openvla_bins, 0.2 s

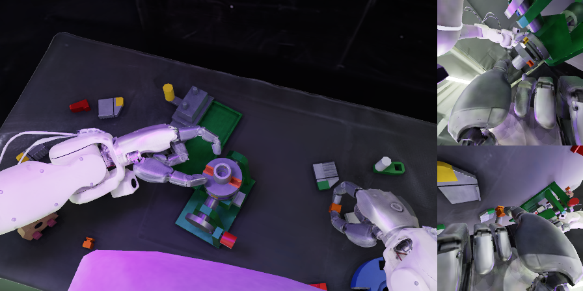R 235 127 750, -46 15 88, -42 83 -36, 11, tips -40 -84 195, -38 -103 196, -21 -75 99, -2 -79 92, 15 -87 82. L -20 35 649, 87 48 8, 42 -83 36, 45, tips -51 70 199, -49 125 200, -20 75 102, 0 77 96, 19 83 84. Camera 796, 0 -40 -92

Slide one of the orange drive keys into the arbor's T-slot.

137 129 127 128 129 131 0 128 128 128 128 128 128 128 128 128 128 128 128 128 128 128 128 128 128 128 128 128 126 128 128 128 128 128 128 128 128 128 128 128 128 128 128 128
